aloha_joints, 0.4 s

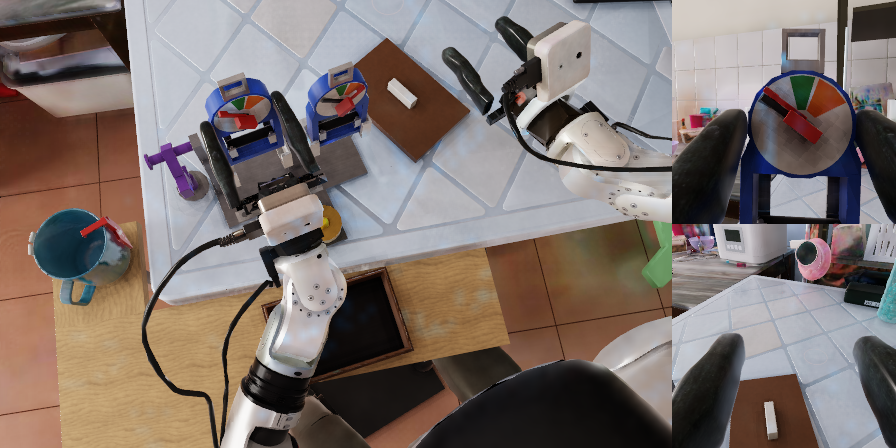R joints -11 -94 36 -26 81 -33 -27, 326 -251 202, 99 0 -11, 0 -100 -1, 57. L joints -40 18 -40 -8 -9 -3 42, 358 0 254, 87 -16 47, -17 -99 -2, 57. Camera 141 43 680, 21 -13 -97, -54 -84 0
[-0.691, 0.319, -0.701, -0.133, -0.150, -0.051, 0.725, 0.69, -0.184, -1.634, 0.624, -0.449, 1.420, -0.583, -0.472, 0.69]

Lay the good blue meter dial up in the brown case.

[-0.673, 0.613, -0.611, -0.530, -0.442, 0.297, 0.485, 0.20, -0.184, -1.634, 0.624, -0.449, 1.420, -0.583, -0.472, 0.70]
